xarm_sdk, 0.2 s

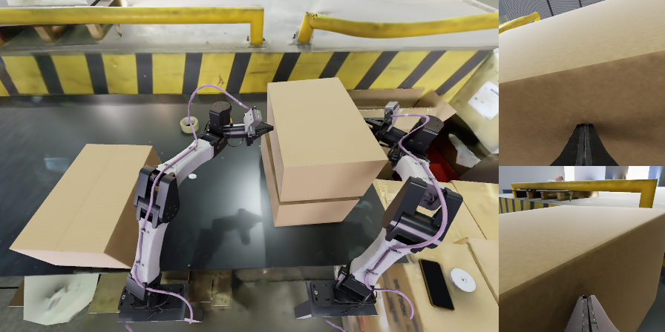R 472 -403 368, 71 71 1, 71 -71 0, 0. L 476 -89 339, 13 -99 -6, -96 -11 -24, 0. Camera -98 -6 839, 63 -1 -78, -2 -100 0
right.set_servo_cartesian([471.8, -403.5, 368.3, -3.0, -89.2, -132.1])
right.set_gripper_position(0)
left.set_servo_cartesian([475.6, -88.9, 338.9, -103.2, -75.4, -159.9])
left.set_gripper_position(0)

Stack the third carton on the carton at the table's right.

right.set_servo_cartesian([469.2, -372.3, 361.6, 63.6, -88.3, -192.6])
left.set_servo_cartesian([456.5, -98.5, 364.4, -92.4, -72.5, -171.2])
